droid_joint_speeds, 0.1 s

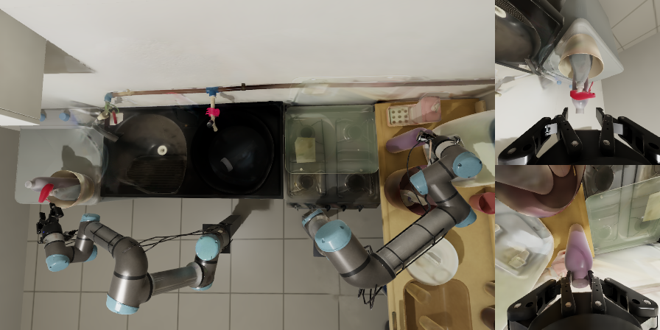R joints 36 -91 97 -120 -70 -37, 524 -640 376, 50 -9 -86, 21 98 2, 40. L joints 168 -62 93 -181 -124 15, 175 1071 333, 69 60 -41, -67 74 -4, 63. Camera 299 3 1531, 8 9 -99, 1 -100 -9

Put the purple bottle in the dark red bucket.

[0.00, -0.02, -0.29, 0.34, 0.00, 0.00, 1.00, 0.00, 0.00, 0.00, 0.00, 0.00, 0.00, 0.27]
